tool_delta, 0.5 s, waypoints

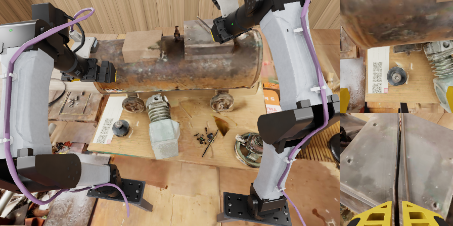R 130 336 522, -30 70 65, 89 -3 45, 5. L -265 382 407, 6 87 48, 99 -1 -11, 93. Camera 694, -6 83 55, 100 7 0

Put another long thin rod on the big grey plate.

R499494525506498499495 L500500500
